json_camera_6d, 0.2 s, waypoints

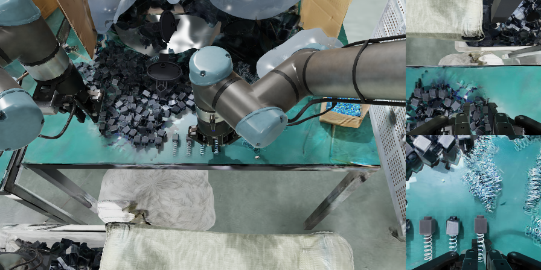R 35 29 783, 8 49 87, 100 0 -9, 11. L -272 -44 710, 7 49 87, -100 -1 9, 28. Camera 716, -7 -49 -87
{"right": {"position": [0.035, 0.029, 0.783], "rotation": [0.045, -0.872, 0.488, 0.996, 0.001, -0.089], "gripper": 0.011}, "left": {"position": [-0.272, -0.044, 0.710], "rotation": [-0.052, 0.872, -0.488, -0.996, -0.009, 0.088], "gripper": 0.028}}

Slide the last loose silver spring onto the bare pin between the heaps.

{"right": {"position": [0.036, 0.029, 0.782], "rotation": [0.044, -0.871, 0.490, 0.996, 0.000, -0.089], "gripper": 0.024}, "left": {"position": [-0.272, -0.044, 0.710], "rotation": [-0.050, 0.869, -0.492, -0.996, -0.009, 0.085], "gripper": 0.028}}
